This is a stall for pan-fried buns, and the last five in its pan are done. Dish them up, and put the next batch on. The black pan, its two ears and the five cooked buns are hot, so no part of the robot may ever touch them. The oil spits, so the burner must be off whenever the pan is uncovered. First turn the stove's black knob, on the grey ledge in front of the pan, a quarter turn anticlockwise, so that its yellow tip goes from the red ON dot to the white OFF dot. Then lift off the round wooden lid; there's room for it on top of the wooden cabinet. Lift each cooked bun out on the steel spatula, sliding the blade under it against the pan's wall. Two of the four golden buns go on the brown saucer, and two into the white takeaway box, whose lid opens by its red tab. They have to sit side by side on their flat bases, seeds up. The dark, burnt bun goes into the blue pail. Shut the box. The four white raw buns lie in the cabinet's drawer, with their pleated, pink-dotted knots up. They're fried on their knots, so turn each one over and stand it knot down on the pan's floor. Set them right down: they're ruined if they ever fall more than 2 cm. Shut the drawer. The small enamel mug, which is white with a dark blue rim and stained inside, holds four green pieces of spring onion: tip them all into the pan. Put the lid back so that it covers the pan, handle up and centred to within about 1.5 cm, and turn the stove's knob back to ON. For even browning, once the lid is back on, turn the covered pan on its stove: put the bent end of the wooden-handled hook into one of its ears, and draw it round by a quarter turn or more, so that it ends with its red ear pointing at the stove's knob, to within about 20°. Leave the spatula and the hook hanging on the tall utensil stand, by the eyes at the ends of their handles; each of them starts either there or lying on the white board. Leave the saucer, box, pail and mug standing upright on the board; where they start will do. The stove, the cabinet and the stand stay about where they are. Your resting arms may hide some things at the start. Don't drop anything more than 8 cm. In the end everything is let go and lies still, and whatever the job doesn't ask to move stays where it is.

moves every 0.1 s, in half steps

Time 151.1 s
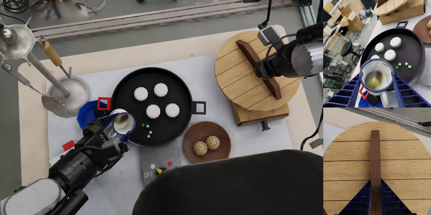C575 R574707339479591536586500551018e600644253 L474697290553544572552551431060e400627199

L499504445489470475490e539534392
L495506446489470475490
L494510448491470476490
L494514448491470476490
L494516448489470475490
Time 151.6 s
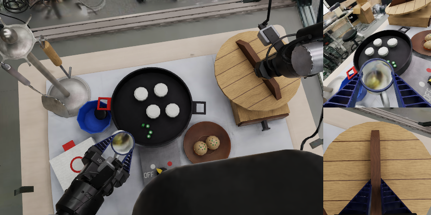C575 R574707339479591536586500551018e600644253 L473699277542540581577531445060e415634172

L492518449489470475490
L492520449491468476490
L487526452490470480490
L488520467492480488490
L491514474494486489490
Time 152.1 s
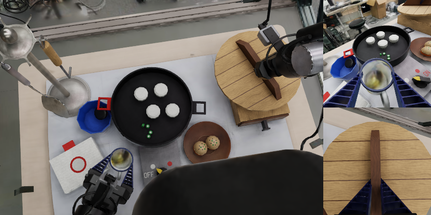C575 R574707339479591536586500551018e600644253 L472703267530540587591513462060e441635153

L495512474497486487490
L495514474494486489490
L496512479496488491490
L497508483497490493490
L498506489496494497490
